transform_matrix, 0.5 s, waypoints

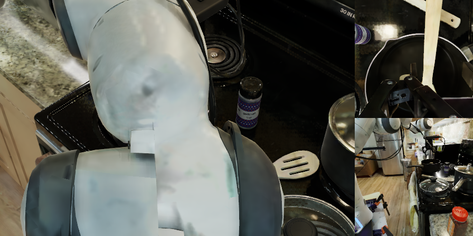R 666 237 170, -12 -23 -97, -90 44 1, 63. Camera 28 8 832, 64 21 -74, 32 -95 0
matrix: -0.423 -0.898 -0.121 0.666 -0.869 0.440 -0.226 0.237 0.256 0.010 -0.967 0.170; gripper: 0.063

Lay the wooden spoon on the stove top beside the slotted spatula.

matrix: -0.447 -0.885 -0.129 0.665 -0.856 0.465 -0.224 0.230 0.258 0.011 -0.966 0.094
